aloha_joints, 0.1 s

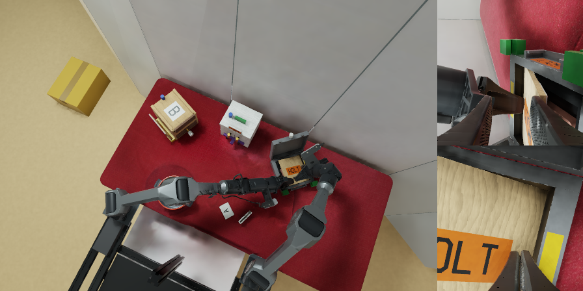R joints -10 132 -99 20 53 -79, 484 -334 33, 20 27 -94, 83 -56 2, 0. L joints -56 154 -121 -1 -9 88, 382 -292 80, 51 -78 -36, -24 27 -93, 28. Camera 99 -110 1290, 24 13 -96, 42 -91 -1
[-0.971, 2.679, -2.105, -0.013, -0.151, 1.529, 0.28, -0.180, 2.308, -1.720, 0.354, 0.923, -1.382, 0.00]

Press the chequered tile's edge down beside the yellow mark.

[-0.963, 2.761, -2.227, 0.015, -0.071, 1.504, 0.28, -0.181, 2.308, -1.721, 0.354, 0.929, -1.380, 0.00]
